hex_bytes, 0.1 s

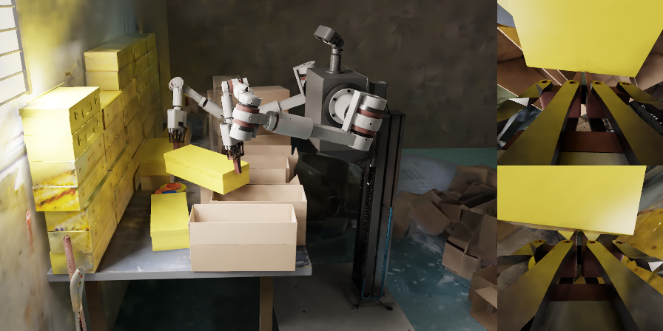R -315 654 1941, -1 92 -39, -61 -31 -73, 0. L -40 630 1681, 14 99 -3, 61 -6 79, 0. Camera 922, 0 34 94, 100 0 0

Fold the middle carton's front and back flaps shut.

86B7FE7FD82D838751FFF7889268207D47F573CFFF
